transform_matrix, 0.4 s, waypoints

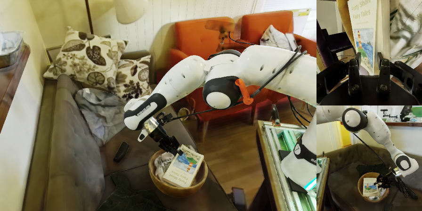R 447 -130 -117, -77 26 -58, 50 -32 -80, 36. Camera 408 522 678, 16 -77 -61, -98 -20 0
matrix: 0.395 0.498 -0.772 0.447 0.910 -0.324 0.258 -0.130 -0.122 -0.805 -0.581 -0.117; gripper: 0.036

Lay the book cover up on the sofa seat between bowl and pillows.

matrix: 0.396 0.511 -0.763 0.443 0.910 -0.330 0.251 -0.128 -0.124 -0.794 -0.595 -0.116
